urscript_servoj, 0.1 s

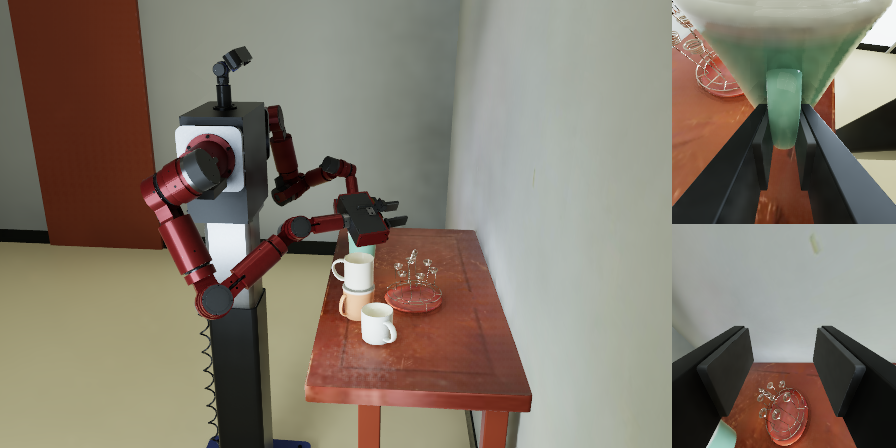R joints 120 -75 53 105 3 -32 -126, 525 -262 384, 87 49 0, 43 -77 -47, 44. L joints -98 -77 128 -116 -42 71 31, 399 164 149, 18 -74 -65, -97 -23 -1, 15. Camera 516 -1777 904, -10 93 -34, 99 10 0
servoj([2.0929, -1.3018, 0.9323, 1.8403, 0.0488, -0.5619, -2.1950]) # right
rq_move(110) # right
servoj([-1.7130, -1.3416, 2.2376, -2.0327, -0.7353, 1.2318, 0.5428]) # left
rq_move(207) # left

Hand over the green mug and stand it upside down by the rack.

rq_move(111) # right
servoj([-1.7054, -1.3438, 2.2378, -2.0196, -0.7339, 1.2173, 0.5537]) # left
rq_move(255) # left
